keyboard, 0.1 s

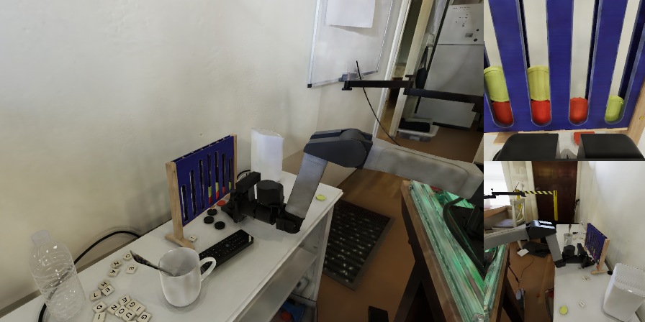R -60 495 711, -80 7 59, 60 -1 80, 0. Camera 504, 0 41 91, 100 0 0

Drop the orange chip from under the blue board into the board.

> a1 w1
